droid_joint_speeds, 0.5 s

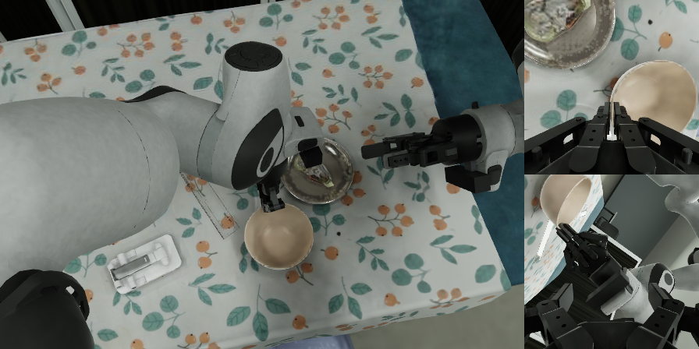R joints -27 31 -7 -121 59 71 31, 426 -267 190, -4 100 0, -58 -2 81, 85. L joints -21 26 -16 -119 -2 135 3, 426 -98 73, -21 -2 -98, -97 -13 21, 4. Camera 132 -35 866, 40 -7 -91, -18 -98 0

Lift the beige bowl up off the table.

[0.00, 0.00, 0.00, 0.00, 0.00, 0.00, 0.00, 0.00, 0.00, -0.01, 0.00, 0.00, 0.00, -0.01, 0.00, 1.00]
